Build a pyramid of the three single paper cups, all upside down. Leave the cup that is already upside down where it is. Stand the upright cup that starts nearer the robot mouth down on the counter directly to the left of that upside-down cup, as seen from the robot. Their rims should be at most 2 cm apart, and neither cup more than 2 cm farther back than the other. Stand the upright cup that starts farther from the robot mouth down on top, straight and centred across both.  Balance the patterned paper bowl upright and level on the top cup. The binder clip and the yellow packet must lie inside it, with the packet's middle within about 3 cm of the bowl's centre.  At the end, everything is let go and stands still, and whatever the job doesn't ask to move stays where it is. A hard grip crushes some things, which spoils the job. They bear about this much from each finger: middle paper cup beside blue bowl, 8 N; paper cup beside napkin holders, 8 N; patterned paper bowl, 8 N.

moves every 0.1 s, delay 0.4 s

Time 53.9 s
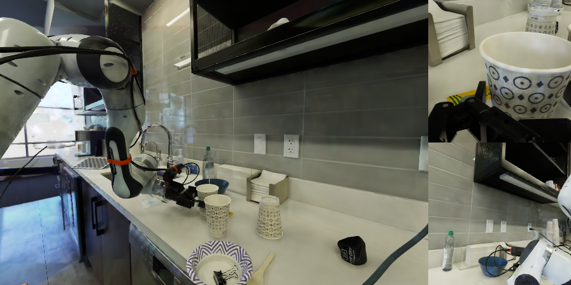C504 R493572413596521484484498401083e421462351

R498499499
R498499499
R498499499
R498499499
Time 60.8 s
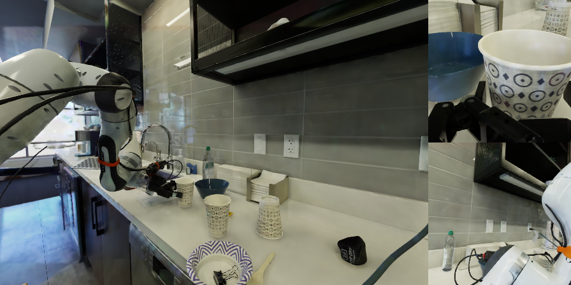C504 R467572437596521484484498401083e414473366

R501499502
hold
hold
hold
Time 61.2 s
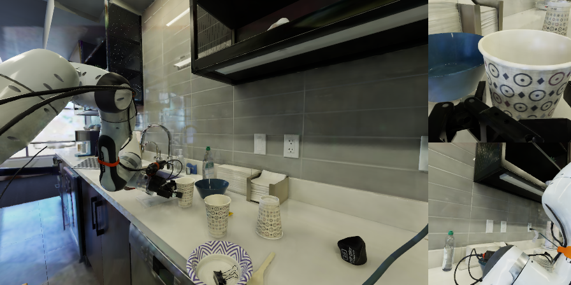C504 R467572438597521484484499401083e414473366

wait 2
R489501503
R478501504
R465500506
R456499505
R458484501
R464469499500503500500
R483448495501508505473
R500430490501512511473
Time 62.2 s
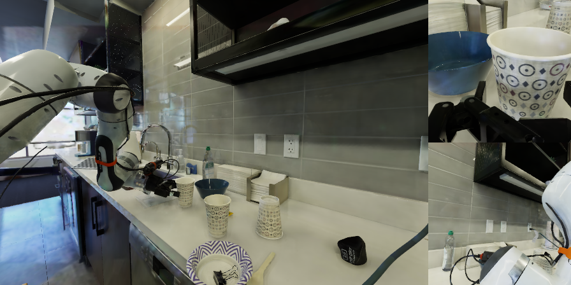C504 R462572440597521487487500401083e411473367

R529425483504523525476
R550428477508532537485
R566443476517538545494
R574457478524540548500
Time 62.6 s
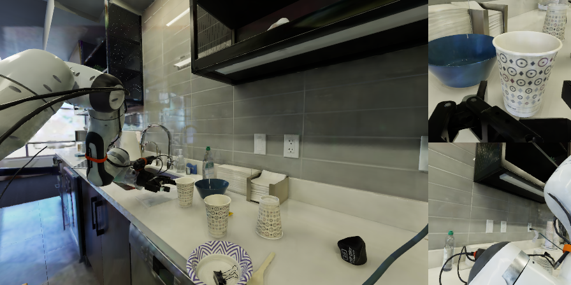C504 R452565443597522485485502401075e408471366

R573480481531541546500
R570498484535541544500
R567518487539540539500
R565531489541540535500
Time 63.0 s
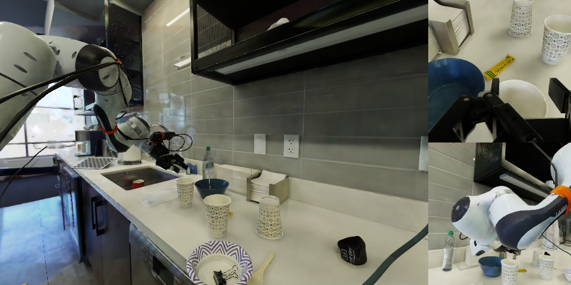C504 R466544436576553461453503412055e412461354

R557545492539536527500
R548554495536532521500
R525561498524521514500
R505565500514512509500
